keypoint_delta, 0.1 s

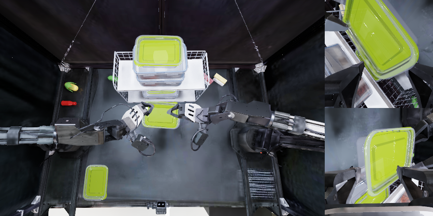R 49 559 103, -74 67 5, -66 -75 8, 57. L -61 559 113, 57 70 43, -57 71 -41, 60. Camera 771, 0 97 22, 100 0 0

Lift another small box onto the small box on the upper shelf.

R498422490482487505496487503 L508426491510495497502500495
